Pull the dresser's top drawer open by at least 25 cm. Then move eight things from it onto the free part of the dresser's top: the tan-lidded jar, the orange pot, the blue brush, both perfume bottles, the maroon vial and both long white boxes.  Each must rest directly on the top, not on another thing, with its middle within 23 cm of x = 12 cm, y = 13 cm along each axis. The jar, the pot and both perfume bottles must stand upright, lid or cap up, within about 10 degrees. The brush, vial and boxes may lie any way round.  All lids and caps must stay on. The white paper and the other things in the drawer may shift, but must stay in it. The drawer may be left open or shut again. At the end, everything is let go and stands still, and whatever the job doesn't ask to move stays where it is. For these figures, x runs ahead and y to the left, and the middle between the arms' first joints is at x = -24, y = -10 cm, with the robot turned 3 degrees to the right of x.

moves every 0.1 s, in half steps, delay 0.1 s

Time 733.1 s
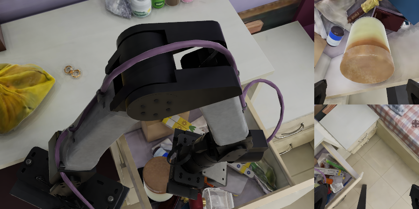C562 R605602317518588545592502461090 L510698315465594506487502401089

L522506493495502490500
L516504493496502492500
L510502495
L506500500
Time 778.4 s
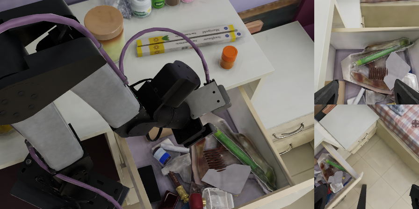C562 R605602317518588545592502461090 L528677334564572525532504405061

L482536455497504520495
L481544453495504524495
L481556439493508528500
L481544453495504522500
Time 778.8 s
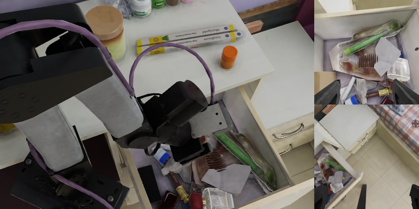C562 R605602317518588545592502461090 L526683325557580517525503403057

L484544461495502522500
L488548461497502522500
L489562450495506526500
L498542466497504518500
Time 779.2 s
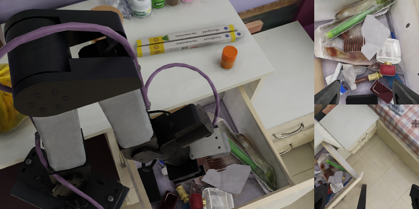C562 R605602317518588545592502461090 L522693316545589510519502402057

L505540476499504514500
L511548477499506514500
L509562472497508518500
L509548476497506514500
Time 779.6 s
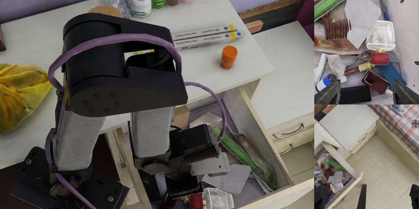C562 R605602317518588545592502461090 L521703311534594505514500401057

L511536481498504508500
L513530485500504504500
L509534485500504506500
L507530486
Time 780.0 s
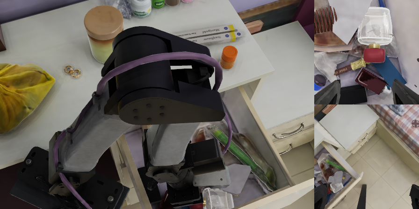C562 R605602317518588545592502461090 L521710308528596503512500401057

L509522487500502502500
L509516489500502502500
L508514492
L508514492500502502500
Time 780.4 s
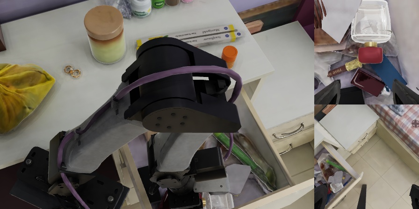C562 R605602317518588545592502461090 L522713306526596502510499401057

L503516490
L503516490500502504500
L504510492
L504504494
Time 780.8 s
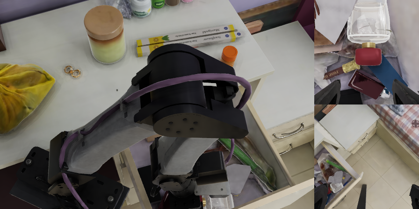C562 R605602317518588545592502461090 L522716305525597501509499400057

L502502496
hold
hold
hold
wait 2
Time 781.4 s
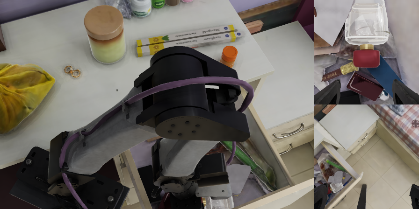C562 R605602317518588545592502461090 L522716305525597501509499400057

hold
L496500502
hold
L500512502500500500500
L504524504500502498500
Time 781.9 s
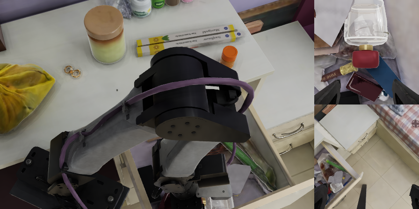C562 R605602317518588545592502461090 L522716305525597501509499400057

L510538503
L518542505500504492500
L528540505501504490500
L530540504501504488500
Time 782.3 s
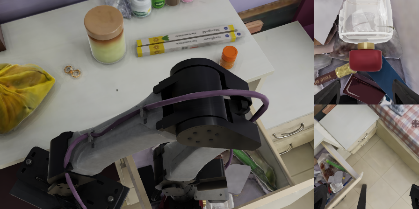C562 R605602317518588545592502461090 L521724305522597501509499400057

L530534504501502490500
L528530505502502492500
L522520503502502492500
L518514503502502494500
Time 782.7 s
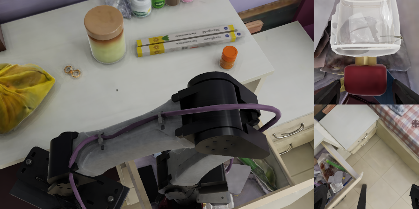C562 R605602317518588545592502461090 L525730305525597501509499400057

L512506503
L508502504
L504500504
L502500504
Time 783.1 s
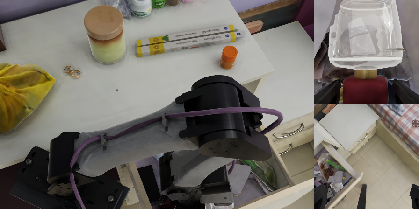C562 R605602317518588545592502461090 L526731305526597501509499400057

L502500502500502498495
L504500502500502496495
L504500502500502498492
L502500502500502498492
L502498502500502498492
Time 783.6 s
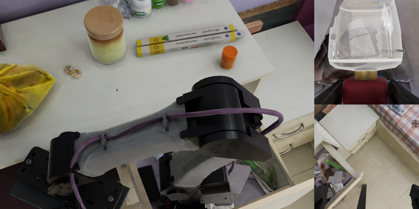C562 R605602317518588545592502461090 L527731305527596501508499400047

L500498502500500500492
L500500500500500500492
L498500500500500500492
L500500500500500500495
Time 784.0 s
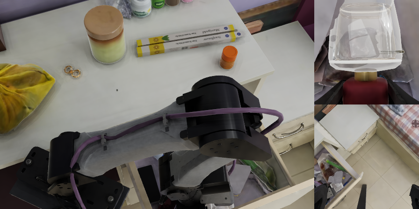C562 R605602317518588545592502461090 L527731305527596501508499400043

L500500500500500500506
L488498501
L478496501
L468496502
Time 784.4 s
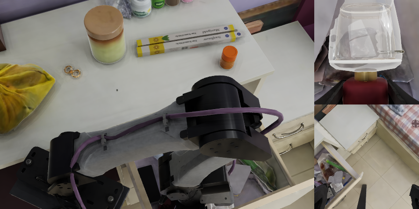C562 R605602317518588545592502461090 L526731305527596501508499400043

L468496500
L476496499
L480498499
L482498499
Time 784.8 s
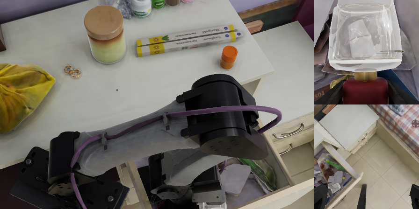C562 R605602317518588545592502461090 L522730306527596502508500400043

L480498499
L478496497
L480498497
L486498497498500502517
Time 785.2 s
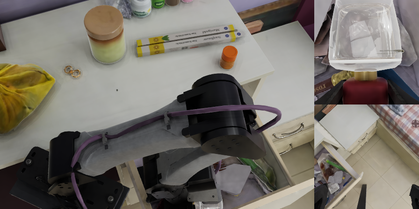C562 R605602317518588545592501461090 L519730306528596502508500400043

L492500496498500500517
L492500496498500502511
L494500496
L496500496
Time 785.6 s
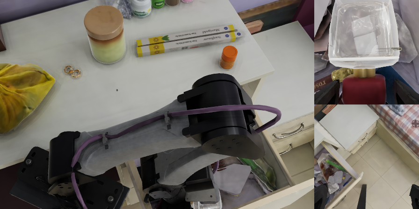C562 R605602317518588545592501461090 L519730306528596502508499400059

L496500498
L496500498498500502524
L496500498500500502524
L496500498500500502512
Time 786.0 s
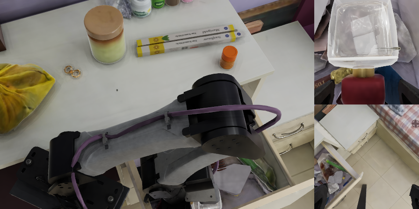C562 R605602317518588545592501461090 L518730306528596501508499400082

hold
hold
hold
hold
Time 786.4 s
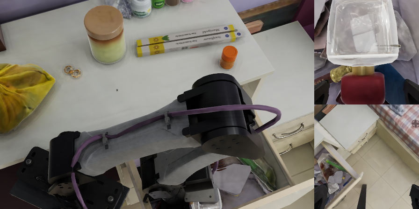C562 R605602317518588545592501461090 L518730306527596501508499400083

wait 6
L512502507502500496500
L525506513502500492500
L539510514503500490500
L549514515503500490500
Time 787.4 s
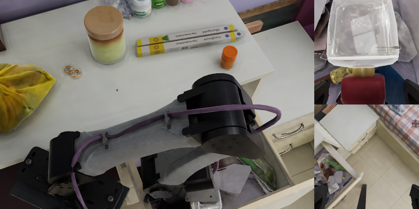C562 R605602317518588545592501461090 L520730306529596501509499400083

L545514512504502494500
L536514508
L518512505
L510512503
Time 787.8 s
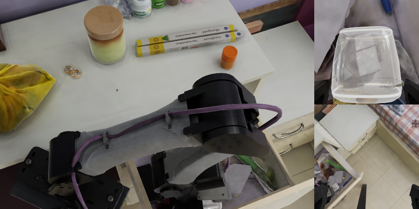C562 R605602317518588545592501461090 L527731307532595502508499400083

L506510504
L506508504
L504506504
L504506504
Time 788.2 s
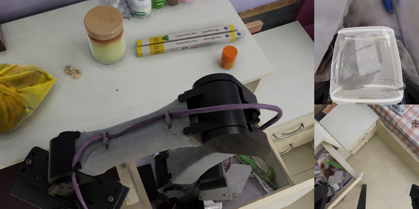C562 R605602317518588545592501461090 L527732307530595502508499400083

L504504504
L504504504
L504504504500500498494
L504504504500500498494
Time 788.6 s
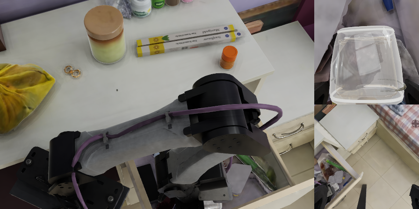C562 R605602317518588545592501461090 L527732307530595502508499400080

L504502502500500498488
L504500500500500498488
L506498500500500496488
L504498500500500498488
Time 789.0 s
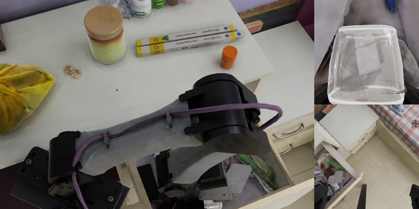C562 R605602317518588545592501461090 L527733308530595502508500400069

L504498500500500498494
L504498500500500498494
L500488500500500498494
L496476500500500498504
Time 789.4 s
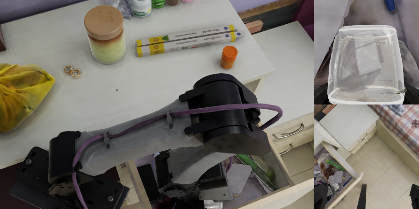C562 R605602317518588545592501461090 L527733308530595502508500400069

L492450500502502500500
L488426501504504504500
L488406503511514513500
L492400506517522523500
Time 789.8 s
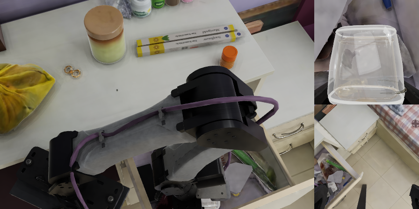C562 R605602317518588545592501461090 L525724308529596503506501400069

L487402511522528535500
L475404511524530545500
L463408514525532553500
L453408519525532557500
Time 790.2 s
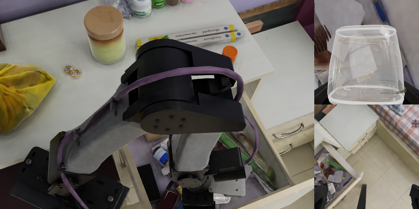C562 R605602317518588545592501461090 L530708310521597510493512401069

L449406521527532559500
L451402523527532559500
L455396522527532557500
L459390526529532557500
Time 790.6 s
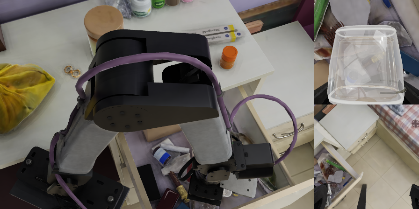C562 R605602317518588545592501461090 L530695313503598520475520405069

L461384528529532555500
L459380528529532555500
L458378534529534555500
L458374538531534554500
